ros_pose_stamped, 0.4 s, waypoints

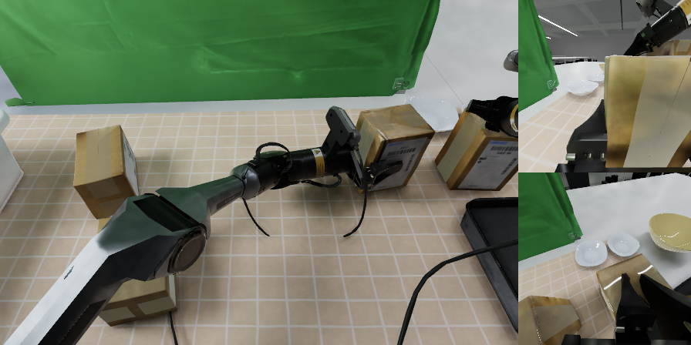R 460 -419 154, 71 -36 -60, -45 -89 0, 22. L 460 -227 78, 23 -97 -2, -97 -23 0, 81. Camera 14 1 519, 67 2 -75, 0 -100 -2
right_pose: {position: {x: 0.4597, y: -0.4187, z: 0.1540}, orientation: {x: 0.870, y: -0.208, z: 0.435, w: 0.102}}
right_gripper: {position: 0.0224}
left_pose: {position: {x: 0.4596, y: -0.2273, z: 0.0784}, orientation: {x: 0.558, y: -0.444, z: 0.550, w: 0.436}}
left_gripper: {position: 0.0810}

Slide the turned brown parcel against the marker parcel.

right_pose: {position: {x: 0.4596, y: -0.4185, z: 0.1542}, orientation: {x: 0.870, y: -0.209, z: 0.435, w: 0.102}}
right_gripper: {position: 0.0217}
left_pose: {position: {x: 0.4587, y: -0.2280, z: 0.0876}, orientation: {x: 0.548, y: -0.443, z: 0.555, w: 0.442}}
left_gripper: {position: 0.0619}
